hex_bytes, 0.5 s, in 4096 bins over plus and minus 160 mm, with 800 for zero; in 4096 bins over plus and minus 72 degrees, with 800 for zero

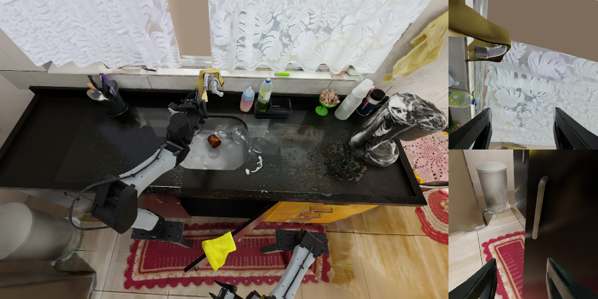R -42 1109 -110, -86 27 44, 44 -3 90, 48. L -95 586 550, 25 -9 97, -28 -96 -2, 59. Camera 919, 0 88 48, 100 0 0

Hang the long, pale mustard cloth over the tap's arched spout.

done
